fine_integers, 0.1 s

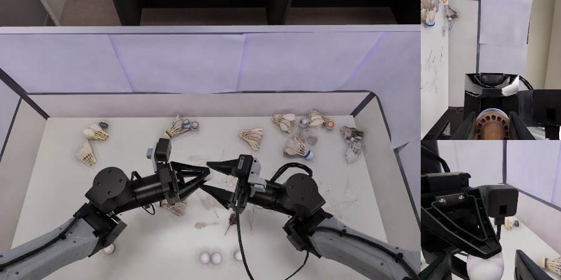R 317 -11 209, 30 95 2, 95 -30 -4, 50. L 322 1 209, 29 -96 -3, 7 -1 100, 25. Camera 142 -10 763, 43 -1 -90, -1 -100 0
31740,-1089,20889,-14239,-10000,-14196,4996,32176,145,20884,15822,2833,1798,2467

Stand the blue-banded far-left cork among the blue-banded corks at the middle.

31741,-1089,20889,-14240,-9988,-14210,4488,32175,146,20890,15821,2833,1799,1845
